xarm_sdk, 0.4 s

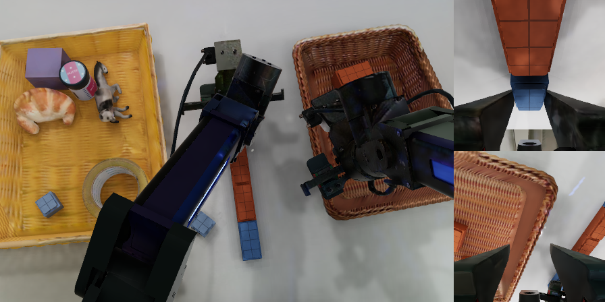R 320 -228 122, 15 3 -99, -22 97 -1, 47. L 517 -104 21, 56 -6 -83, 12 99 1, 31. Camera 210 -22 802, 25 -6 -97, -24 -97 0
right.set_servo_cartesian([320.3, -228.5, 122.4, -179.6, 9.0, -167.0])
right.set_gripper_position(478)
left.set_servo_cartesian([517.5, -103.5, 21.4, 179.0, 34.3, 172.5])
left.set_gripper_position(316)

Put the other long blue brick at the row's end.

right.set_servo_cartesian([320.0, -228.5, 122.3, -179.6, 8.9, -167.0])
left.set_servo_cartesian([514.2, -101.9, 21.2, 178.9, 34.5, 173.4])
left.set_gripper_position(0)
